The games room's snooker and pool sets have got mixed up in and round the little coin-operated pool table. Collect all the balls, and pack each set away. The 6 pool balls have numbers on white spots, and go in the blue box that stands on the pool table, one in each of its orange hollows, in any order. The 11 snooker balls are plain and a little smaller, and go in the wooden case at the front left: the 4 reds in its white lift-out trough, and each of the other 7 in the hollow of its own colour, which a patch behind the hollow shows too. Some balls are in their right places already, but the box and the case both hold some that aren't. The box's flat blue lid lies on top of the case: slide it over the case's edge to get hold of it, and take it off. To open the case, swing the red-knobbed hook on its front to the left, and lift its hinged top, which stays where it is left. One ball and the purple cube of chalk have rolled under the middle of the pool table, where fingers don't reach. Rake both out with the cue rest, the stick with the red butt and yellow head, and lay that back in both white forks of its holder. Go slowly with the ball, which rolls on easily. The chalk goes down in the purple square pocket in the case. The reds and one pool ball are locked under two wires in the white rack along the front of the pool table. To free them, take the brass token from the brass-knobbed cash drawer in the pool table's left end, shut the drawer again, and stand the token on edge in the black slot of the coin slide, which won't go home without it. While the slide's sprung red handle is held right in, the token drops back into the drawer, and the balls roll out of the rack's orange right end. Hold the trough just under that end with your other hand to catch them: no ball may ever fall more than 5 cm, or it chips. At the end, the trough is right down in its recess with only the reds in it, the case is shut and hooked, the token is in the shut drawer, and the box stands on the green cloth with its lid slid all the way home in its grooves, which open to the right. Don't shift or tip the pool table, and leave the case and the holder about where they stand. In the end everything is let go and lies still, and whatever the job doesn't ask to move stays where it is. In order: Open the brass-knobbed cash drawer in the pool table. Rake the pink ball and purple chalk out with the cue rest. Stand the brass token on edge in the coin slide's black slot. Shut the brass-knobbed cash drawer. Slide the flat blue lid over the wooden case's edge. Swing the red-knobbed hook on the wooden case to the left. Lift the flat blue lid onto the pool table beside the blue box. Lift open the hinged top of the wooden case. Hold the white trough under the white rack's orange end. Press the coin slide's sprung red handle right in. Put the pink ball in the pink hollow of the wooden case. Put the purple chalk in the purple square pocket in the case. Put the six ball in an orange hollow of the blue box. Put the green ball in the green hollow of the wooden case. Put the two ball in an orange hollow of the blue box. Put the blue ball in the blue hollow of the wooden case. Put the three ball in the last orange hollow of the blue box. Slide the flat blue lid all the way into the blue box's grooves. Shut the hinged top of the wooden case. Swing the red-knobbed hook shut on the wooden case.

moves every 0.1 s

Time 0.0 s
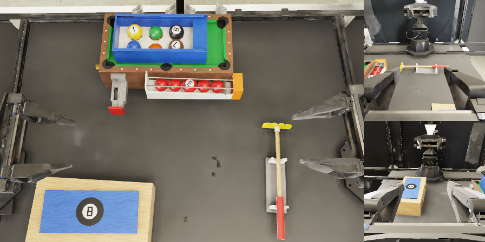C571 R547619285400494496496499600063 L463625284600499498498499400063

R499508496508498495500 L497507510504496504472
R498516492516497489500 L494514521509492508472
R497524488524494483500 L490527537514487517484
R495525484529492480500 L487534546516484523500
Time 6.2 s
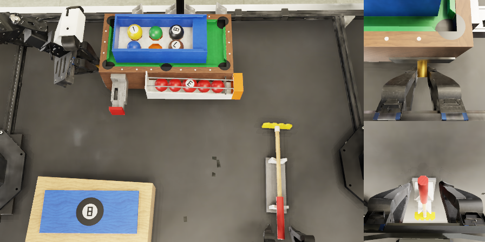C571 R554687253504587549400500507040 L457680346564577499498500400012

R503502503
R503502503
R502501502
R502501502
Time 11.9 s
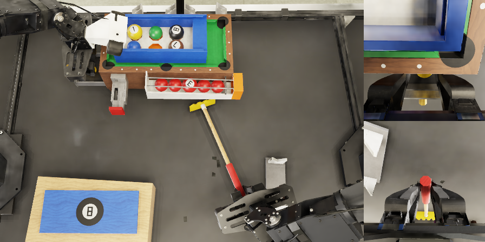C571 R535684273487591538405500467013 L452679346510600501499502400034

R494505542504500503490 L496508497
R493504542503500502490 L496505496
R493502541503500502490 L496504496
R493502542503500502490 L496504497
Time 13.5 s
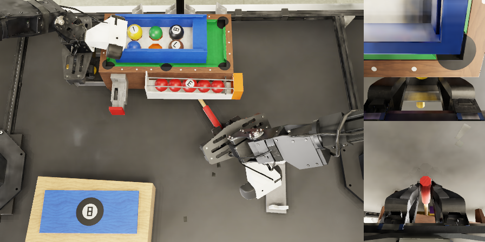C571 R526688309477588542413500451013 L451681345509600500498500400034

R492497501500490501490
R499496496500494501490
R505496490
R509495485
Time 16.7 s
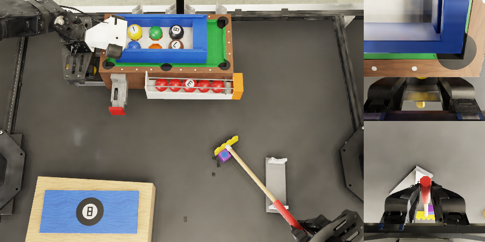C571 R561678254481594528417500444013 L451681345509600500498500400034

R499499499
hold
hold
R496497503 L500500500500500500466
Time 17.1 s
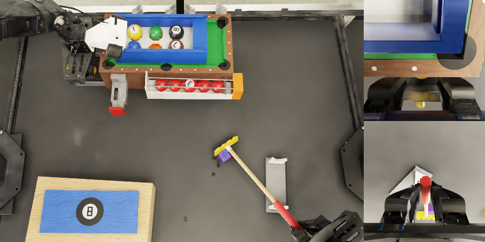C571 R561678253480594527417499444013 L451681345509600500498500400029

R492493506500501500490 L500500500500499500466
R484490501500503500490 L500500500500500500476
R478489494500505500490 L500500500500500500476
R465495489500506500490 L500500500500499500476
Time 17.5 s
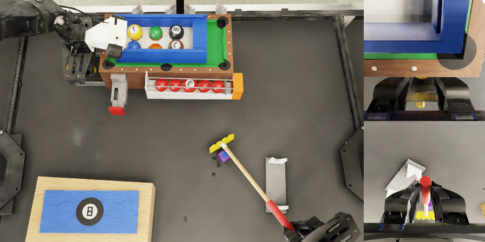C571 R555675252481594528415499448013 L451681345509600500498500400025

R454500488500508499490
R445503502500510500490
R442503515501511500490
R449505529501510500490
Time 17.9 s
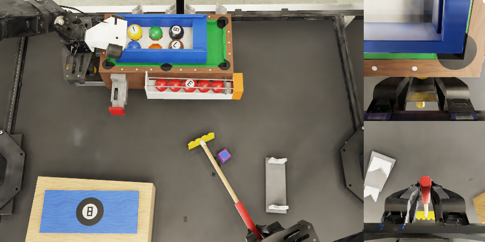C571 R539676252485594530410499457013 L451681345509600500499500400025

R458506537500509500490
R472511532500507501490
R482516524500506501490
R491512511
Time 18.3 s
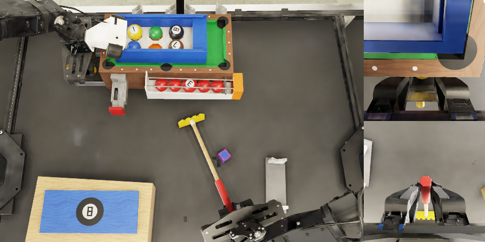C571 R528680263489594532406500467013 L451681345509600500499500400025

R496505504
R498500501
R498499501
R498499501
R498499501
R498499501
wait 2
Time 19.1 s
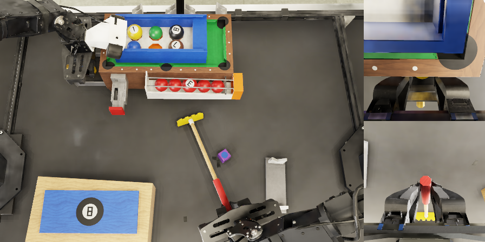C571 R527681264488594532405499467013 L451681345509600500499500400025

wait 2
R497502510502500501490 L501488500
R493504520503500501490 L500477500
R491507529504500501490 L499469501501501497490
R492509533505500500490 L496469501501501496490
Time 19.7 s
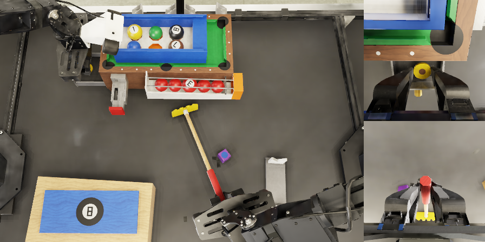C571 R524682270486593535405498468013 L449675344509600499499499400025

R493509533505500500490 L485480500501501490490
R494509532505499500490 L474490498501500486490
R494509532504499500490 L462499496500499482490
R494509532504499499490 L457503494499499480490
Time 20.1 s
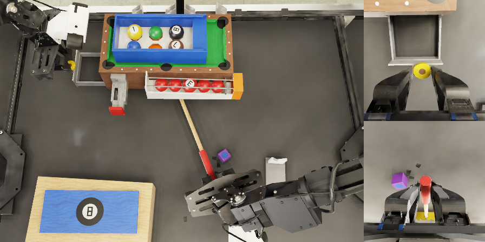C571 R520683280484591539405497468013 L441671343523597500497501400025

R494508533504499499490 L466513494499498484490
R493507532503499499490 L479521495499497489490
R493506532 L492528495499499495490
R493505532502499500490 L498530498
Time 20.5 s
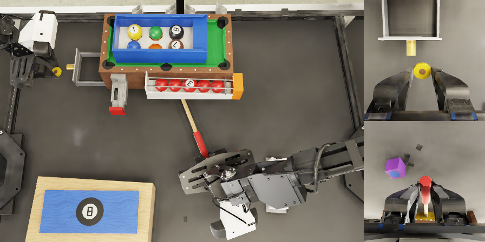C571 R517686293485589542405499468013 L431678342537593501498502400025

R491504531 L511522498
R490503531502500500490 L522512498
R489503531 L532505496
R489503531502499500490 L537502498
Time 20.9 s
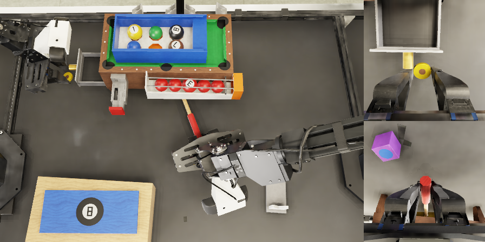C571 R513687304485589544405499468013 L438682342537593501500501400025

R490502529 L537501500
R490502526 L537500500
R493501517501497500490 L532500500
R495500508501494500490 L527500501
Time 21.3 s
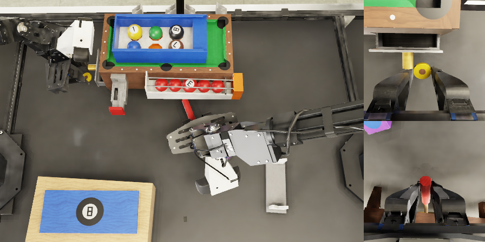C571 R511688313484588544405499468013 L448682341537593500500500400025

R496499501501492500490 L523500501
R497499500500492500490 L522500501
R498499500500492500490 L516500500
R500498501500492500490 L511499500
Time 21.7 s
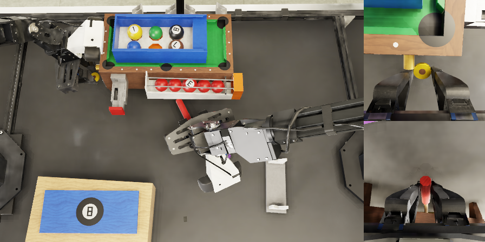C571 R508688314479588543409499458013 L452683342537593500501500400025

R501498502500493500490 L499492498
R501497501500493500490 L488487496
R502497500500495500490 L484484495506502499490
R502496500 L483485495511500499490
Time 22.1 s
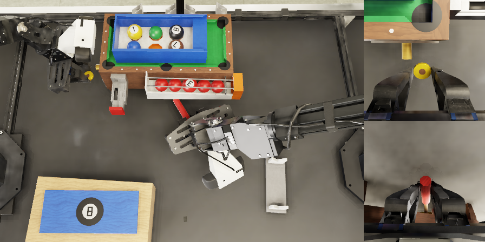C571 R508688314477588541412499452013 L449678341538592504499505400025

R503497499 L492486494520501497490
R503497498 L500487492525502495490
R503496499 L507483488531504488490
R502497499 L508480486535504482490
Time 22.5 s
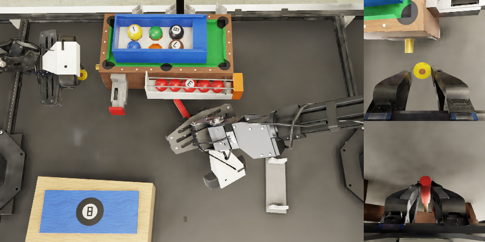C571 R508688314476588541412499452013 L448672338547582533502536407025

R501499499 L509476484532505473490
L512474481529509468490
L509477486518507470490
L508485485507509477490
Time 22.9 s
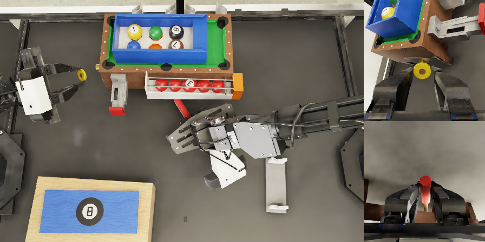C571 R508687314476588541413499452013 L451662333573547550517558420025

L509485483503512475490
L511489484498513475490
L514492485493513476490
L517499489485514480490
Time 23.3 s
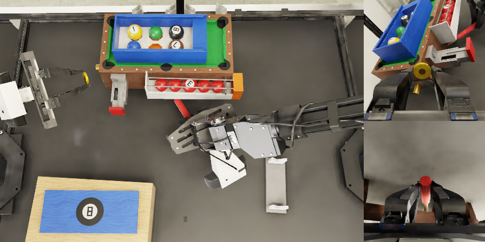C571 R508687314476588541413499452013 L456657328590523537522549416025

L520504490480515481490
L521505493475518482490
L523503495471520481490
L519504497474519484490
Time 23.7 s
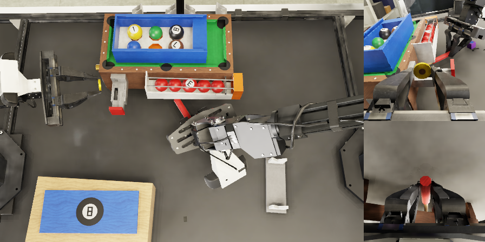C571 R508687314476588541413499451013 L462658325598511515512520403025

L517505496479517486490
L515510498487510492490
L515514499494506496490
L510512498498503499490
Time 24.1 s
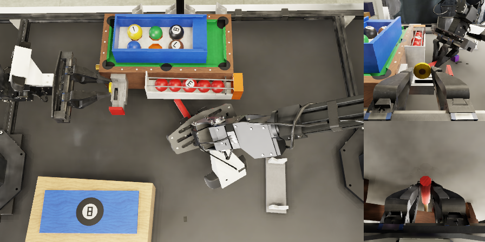C571 R508687314476588541413499451013 L467662325600500500500500400025

L506506497
L503502499
L502501499
L502502499
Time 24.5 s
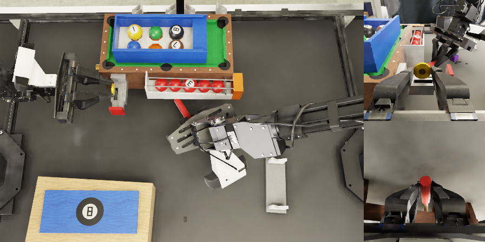C571 R508687314476588541413499451013 L468663325600500499499499400025

L502502498
L502501499
hold
hold
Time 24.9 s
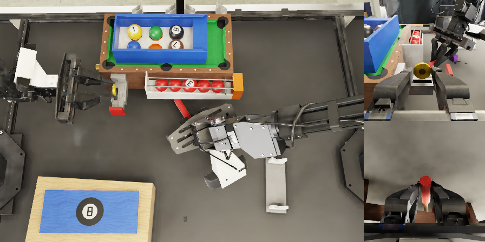C571 R508687314476588541413499451013 L469663324600500498498499400025

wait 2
R498500497 L499503500
R496499494 L499505500
R496499491 L500506500
R496499488 L500505500
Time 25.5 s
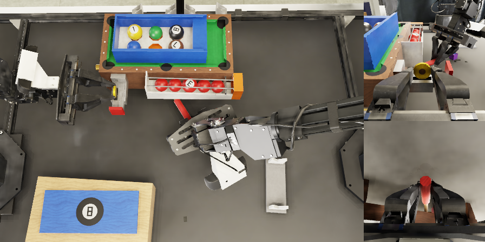C571 R508687313477588541413500451013 L469665324600500498498500400025

R498500488 L500504500
R500500488 L501504500
R502500489 L501503500
R504500489 L502503500
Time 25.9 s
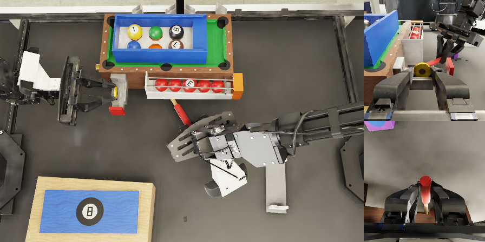C571 R509688310476588541413499452013 L469666324600500498498500400025

R505499488
R505498489
R506498488
R506498487
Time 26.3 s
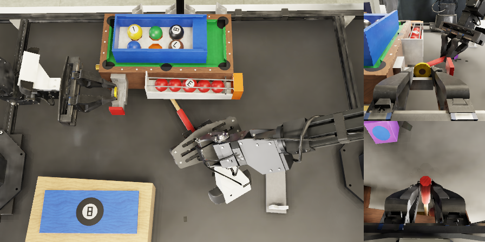C571 R510687307476588541413499452013 L469666324600499498498499400025

R507498487
R507498486499500499490
R507498486
R508498486
